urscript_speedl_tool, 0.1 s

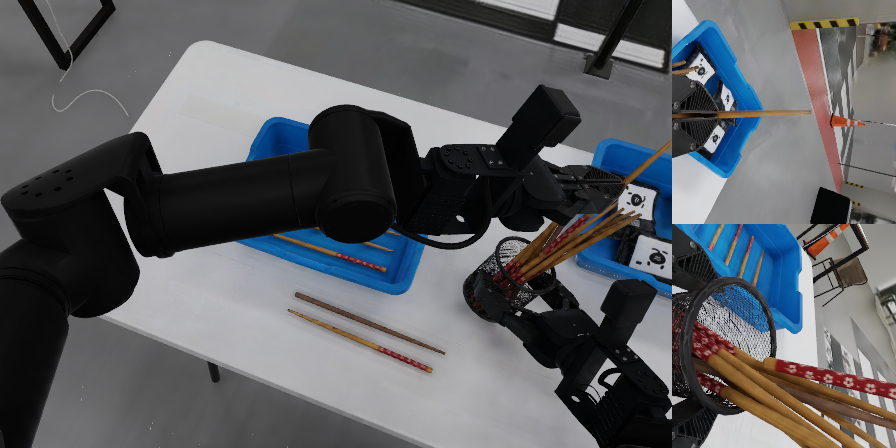R 240 741 309, -35 41 84, 91 36 20, 86. L 323 562 340, 92 34 21, 27 -12 -95, 6. Camera 835, 0 89 46, 100 0 0

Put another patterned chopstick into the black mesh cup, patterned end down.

speedl(in_tool([0.000, 0.000, 0.000, 0.00, 0.00, 0.00]), a=5) # right
rq_move(148) # right
speedl(in_tool([-0.165, 0.000, -0.015, -0.05, 0.02, 0.08]), a=5) # left
rq_move(255) # left
